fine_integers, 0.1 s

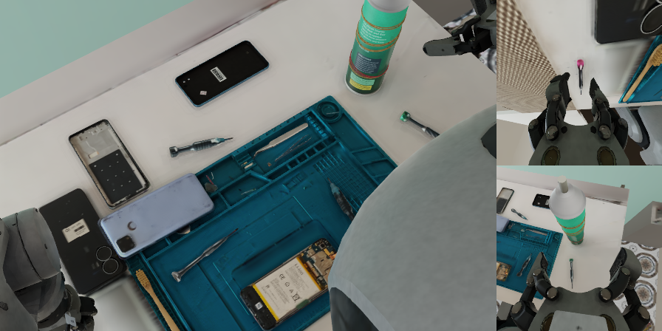R 352 -352 198, 78 20 -59, 24 -97 0, 121. L 319 329 32, -12 3 -99, -18 -98 0, 34. Camera 29 236 858, 39 -28 -88, -58 -82 0
35225,-35219,19800,-26809,-3307,-13654,12060,31948,32860,3205,-31083,2839,1912,3436

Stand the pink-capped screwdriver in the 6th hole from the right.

35225,-35219,19800,-26809,-3307,-13654,12060,31779,32668,2442,-31184,2752,1899,3422
